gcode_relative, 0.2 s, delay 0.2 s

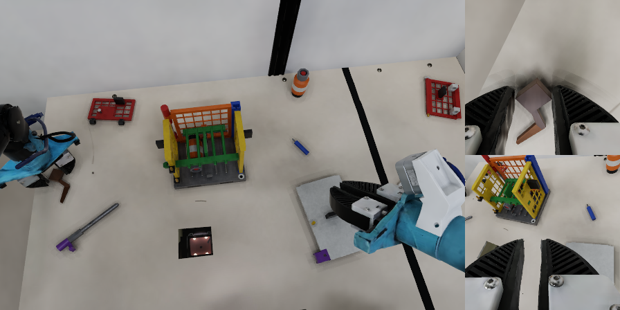R 251 -211 206, 63 49 -60, 36 -87 -33, 15. L 426 336 17, 5 11 -99, 52 -85 -7, 33. Camera 119 -21 686, 41 -5 -91, -13 -99 0

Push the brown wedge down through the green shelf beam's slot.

T1 G91 G1 X0.0 Y0.0 Z0.0 A0.0 B0.0 C0.0 S17.6
T2 G91 G1 X-6.1 Y-13.7 Z15.1 A-0.6 B-0.5 C2.1 S0.0
